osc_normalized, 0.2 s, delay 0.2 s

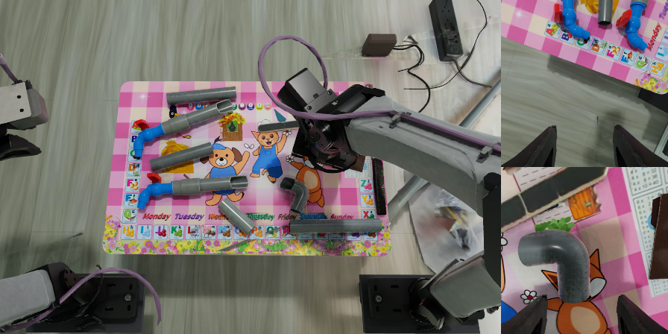R 275 -132 48, 16 -9 -98, -32 -95 4, 48. L 244 350 202, 11 -32 -94, -94 -35 1, 40. Camera 55 7 715, 27 0 -96, 0 -100 0

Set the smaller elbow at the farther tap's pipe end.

[0.000, -0.002, -0.004, 0.000, 0.000, 0.000, -0.08, 0.000, 0.000, 0.000, 0.000, 0.000, 0.000, 0.10]
